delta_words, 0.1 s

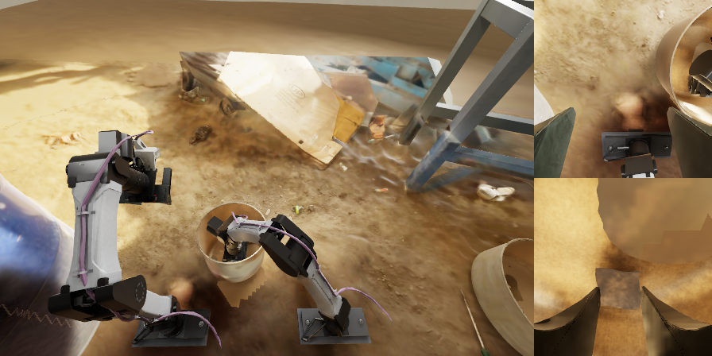R -111 877 302, 0 100 0, 100 -1 -7, 37. L -333 534 378, 0 87 49, 100 0 1, 87. Camera 923, 1 75 66, 100 -2 0

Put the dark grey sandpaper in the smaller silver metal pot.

R right 0 tipaway 0 close 4 L right 0
